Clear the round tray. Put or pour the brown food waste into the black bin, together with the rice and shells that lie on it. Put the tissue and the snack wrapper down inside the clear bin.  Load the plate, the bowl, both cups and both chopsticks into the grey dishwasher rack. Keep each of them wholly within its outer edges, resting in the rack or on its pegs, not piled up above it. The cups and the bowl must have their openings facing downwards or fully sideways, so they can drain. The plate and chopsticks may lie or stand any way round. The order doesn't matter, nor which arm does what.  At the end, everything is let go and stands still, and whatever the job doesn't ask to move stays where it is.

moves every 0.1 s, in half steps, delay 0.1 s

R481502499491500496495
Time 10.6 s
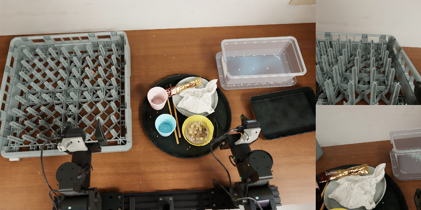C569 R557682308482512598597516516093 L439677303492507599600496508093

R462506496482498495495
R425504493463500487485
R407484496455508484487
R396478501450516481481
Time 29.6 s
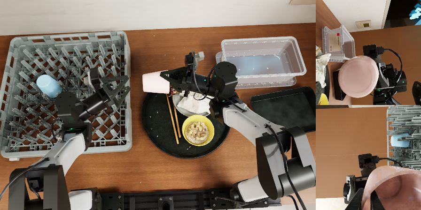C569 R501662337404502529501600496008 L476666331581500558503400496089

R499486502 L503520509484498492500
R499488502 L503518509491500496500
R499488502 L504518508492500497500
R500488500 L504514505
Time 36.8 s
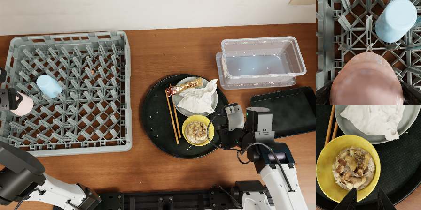C569 R550695301466581548593521531022 L375679324498590545600499505062

hold
R501514513 L506508499
R502528526500502500500 L509516497502500501490
R504544541 L506522499
R505556547500504500500 L502518501505500503490
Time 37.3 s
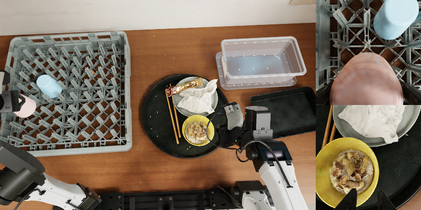C569 R550699305466581548593520531022 L376685323501590543600497505062

R504556534 L501514503507500504490
R503548521 L501518503507500504490
R501542513 L501526503507500504490
R501542510 L501534503507500504490
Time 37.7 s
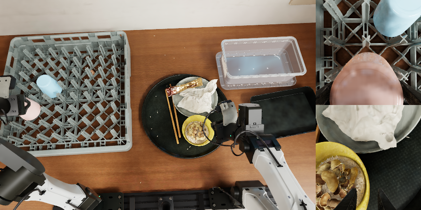C569 R550708309466581548593520531022 L376692323500590543600498505062

R499536509 L502540501505500503490
R498532506 L500542500
R498516506 L499532502
R501506506 L498526503
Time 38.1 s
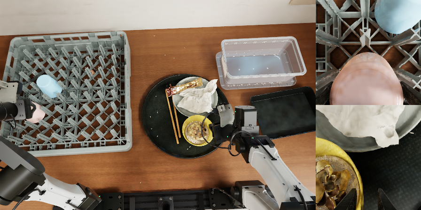C569 R550714310466581547593520532022 L377700323499590544600498505062

R501500506501506503500 L498514503
R501500506501506503500 L498506503
R501500506501506503500 L498502503
R502500504
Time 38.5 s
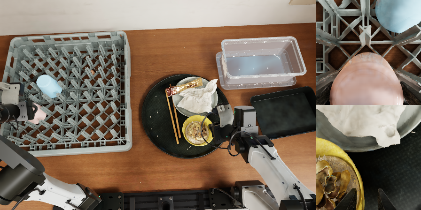C569 R550714310466581548593520531022 L377702323499589545600499505062

R502498504 L498502503
R502498504
R502498504500502500478 L499502502502500501514
R502498504500502500478 L500502500500500500514
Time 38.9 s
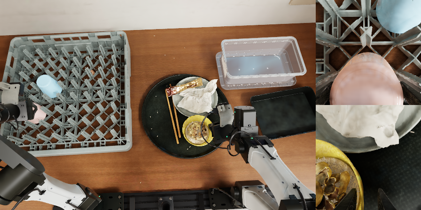C569 R550714310466581548593521529007 L376702324498589546600499505063

R502500501500500500494 L500502500500500500512
R502500501500500500495 L500500500
R502500501501500498495
hold
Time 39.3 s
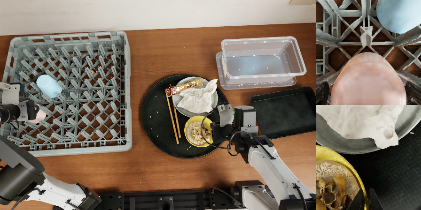C569 R550714310466581548593521529006 L376702324499589546600499505075

R502482501 L500482500
R502464501 L500466500
R503432507 L499426502
R503400521509498501495 L491386511506500506500
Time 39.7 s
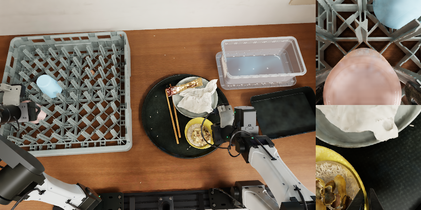C569 R551714306468585542594522527006 L378701321502591542600495506075

R502380540517498504495 L518358519509500508507
R499380540519496503495 L548346522511500512507
R499416531517496504495 L560368521513500513507
R497442522517496504495 L557394523513500513500
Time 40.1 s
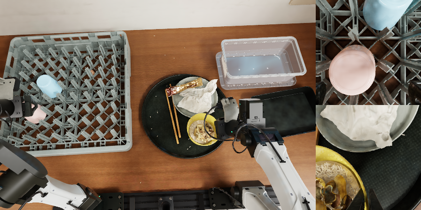C569 R551702310469584544594521527006 L384685323503591542600495504083

R496458517514496504495 L531434511508496510500
R496462514511496505495 L511456505504494508500
R496462514511496505495 L501464503503494509500
R494462516511496505495 L501464503505496511500
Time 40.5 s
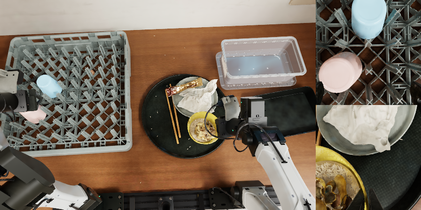C569 R552701310469584544594520527006 L388682324502590543600495505085

R493466514511496505495 L501464503506498509500
R493478507507498504495 L502464504506500509500
R496490502 L501468503504500508500
L499476504504500505500
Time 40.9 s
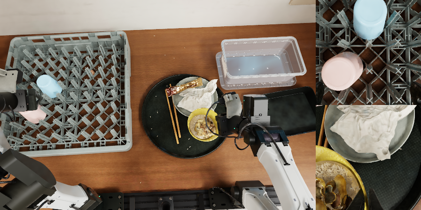C569 R551697312467581548593521530006 L388679324499590545600498505085

L498486503
L499492502
L499496502
hold
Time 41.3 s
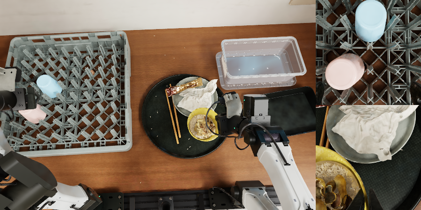C569 R551696312466581548593521530006 L388677324498589545600499506085

hold
hold
hold
R523500501500506500495
R544502503500510500495
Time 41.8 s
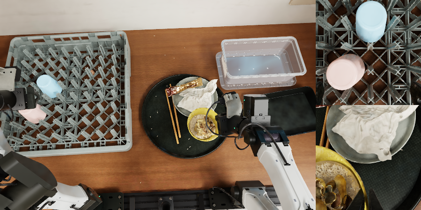C569 R552696312467581548593522528006 L388677324498589546600499506085

R587500510501518498495
R618498514503524499495
R638498517503526499495
R640504514500524500495
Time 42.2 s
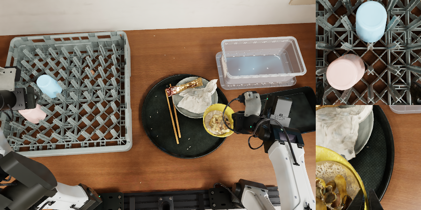C569 R572695314477581554597521509006 L388677324498589546600499506085

R637506514500520500495
R637506514500520500495
R637506514500522500495
R639508516500524500495
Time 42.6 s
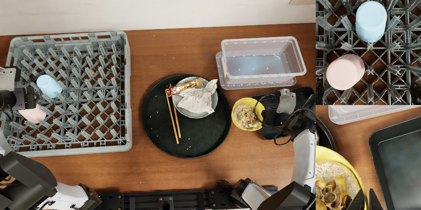C569 R598695317488581557597521490006 L388677324498589546600499506085

R633502517504522486495
R629496519504518472495
R601486514506510448495
R583482512502506432495
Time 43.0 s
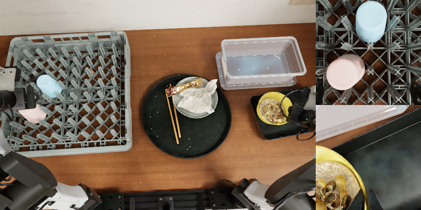C569 R621692321507577563597509479006 L388677324498589546600499506085

R559484501497502421495
R539490488493500416495
R529494488492498415495
R529496488490500414495
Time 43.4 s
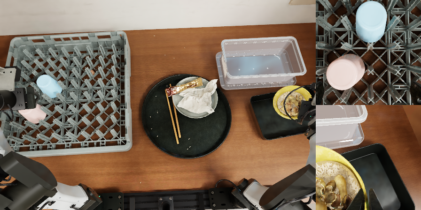C569 R632684324540560569591466477006 L388677324498589546600499506085

R528498487486502413495 L521500502504508498500
R523500487484502412495 L538500504509514494500
R505510489470496408495 L587500510520532484500
R486524493457494406495 L628504511530548477500
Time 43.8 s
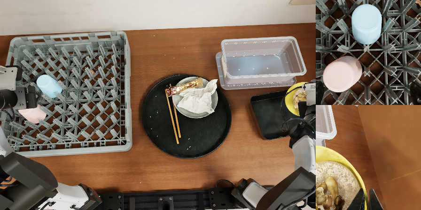C569 R637676326563530572563427475006 L392676325502587549600497501085

R466544501441492405495 L657506513537560470500
R456558502430492403495 L669504514539566466500
R455564503421494402495 L676502514541568465500
R455564503415496400495 L677500512542570463500
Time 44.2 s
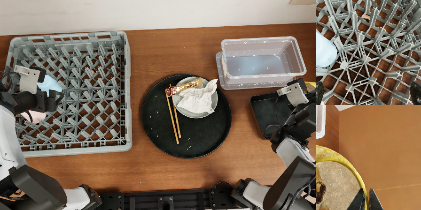C569 R630675330567509574517402496006 L417675328530574560594487468085

R467562502421500413495 L676498509542570463500
R477558499428504428495 L675498504541568460500
R490546493446506452495 L674498498541568460500
R497538491461506472495 L672496495537568460500
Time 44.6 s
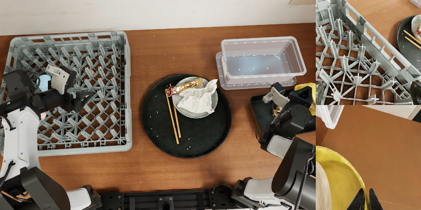C569 R627679333567504574477406526006 L444674333562552559573487433085

R503526488476506486495 L670498491534568460500
R507518493484506494495 L666506488529566460500
R513488494488506497495 L660522484521564458500
R517452499494506498495 L652526481512564460500
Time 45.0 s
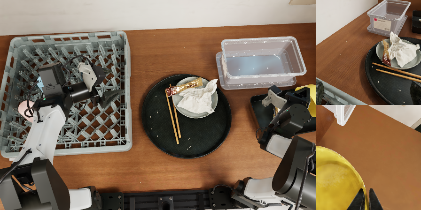C569 R627682333567510573474410536006 L472669336587525542542506409085

R518422498502506494495 L616532477497552469500
R519416496507504493495 L582536475485538476500
R511454495503504495495 L538530479483522486500
R506484494 L515530481479510491500
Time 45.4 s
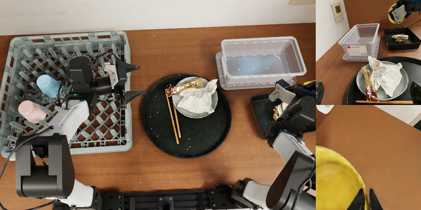C569 R630671334569508572473410535006 L488669336597511523522511403085

R501500496 L503530485482504495500
R501502496 L502530489485502497500
R502502494 L502534487485502497500
R502502494 L501534488487502498500
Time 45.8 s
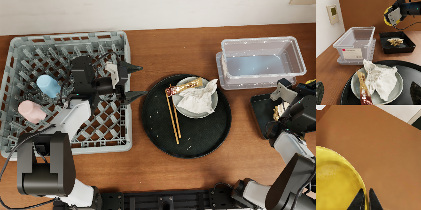C569 R630670334569507572473410535006 L489669335598509520519507402085

R502502494 L501530491488502499500
R502502494 L501518496493502500500
R501502496 L501510496
R501502496 L499504497
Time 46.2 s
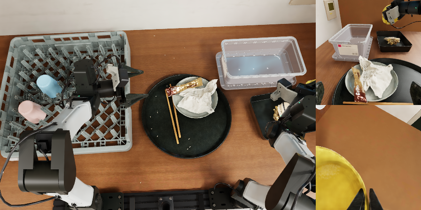C569 R630670334569507572472410535006 L489673334598510519519502402085

R501502496
R499502497
R499504497
R498506499
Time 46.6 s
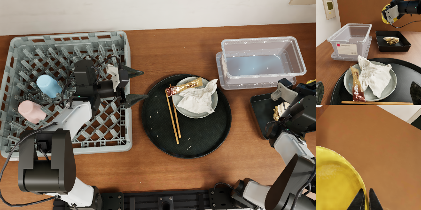C569 R630669333569507572472410535006 L489673333598510518518501402085

R498506499
R498506499
R478500500498492503495
R458494501497486505495
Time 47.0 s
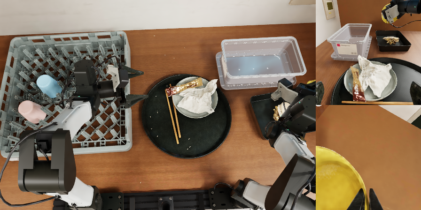C569 R630669333569507572473411536006 L489673333598510518518502402085

R414476503498470511495
R371466510499454516495
R339460515503440521495
R327460517505436525495
